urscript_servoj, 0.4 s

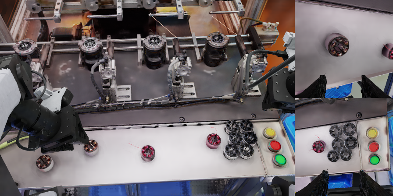R joints -3 57 60 -79 -4 8, 176 -217 181, 24 7 -97, -17 -98 -11, 37. L joints 15 68 41 -65 25 9, 170 196 83, 7 -41 -91, 9 -90 42, 41. Camera -117 56 622, 60 -3 -80, -6 -100 0
servoj([-0.0442, 0.9958, 1.0499, -1.3806, -0.0747, 0.1339]) # right
rq_move(156) # right
servoj([0.2654, 1.1878, 0.7210, -1.1399, 0.4299, 0.1572]) # left
rq_move(144) # left

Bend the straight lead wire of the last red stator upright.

rq_move(154) # right
servoj([0.1265, 1.1855, 0.7270, -1.1097, 0.3975, 0.3176]) # left
rq_move(143) # left
